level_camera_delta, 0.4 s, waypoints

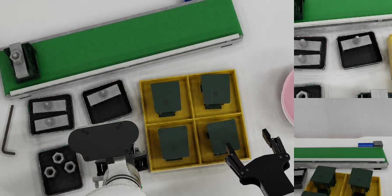R 179 834 122, -30 53 79, 94 0 35, 62. L -46 877 107, -6 93 37, 99 1 15, 50. Camera 950, 0 97 24, 100 0 0

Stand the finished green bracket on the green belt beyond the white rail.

R500500500500500500500 L493455505500499500491
